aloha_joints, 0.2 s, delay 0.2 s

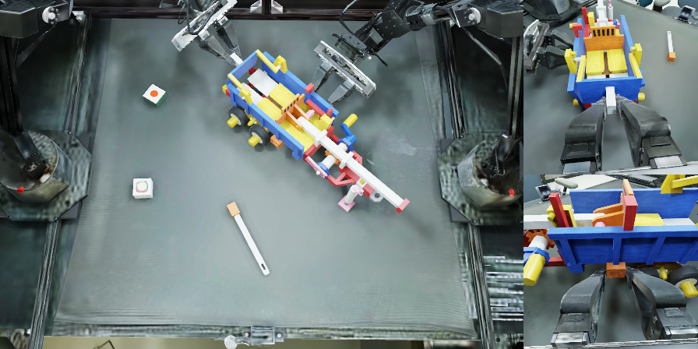R joints -55 29 26 72 81 -146, 152 -107 69, -69 66 -31, 69 72 2, 24. L joints 53 25 6 -64 81 122, 219 65 133, -62 -64 -45, -71 70 -2, 11. Camera -362 5 993, 35 0 -93, 1 -100 0
[0.932, 0.428, 0.097, -1.113, 1.409, 2.123, 0.18, -0.952, 0.507, 0.445, 1.254, 1.414, -2.543, 0.39]

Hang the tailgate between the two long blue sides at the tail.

[0.933, 0.428, 0.098, -1.113, 1.410, 2.123, 0.00, -0.923, 0.511, 0.450, 1.278, 1.406, -2.547, 0.00]
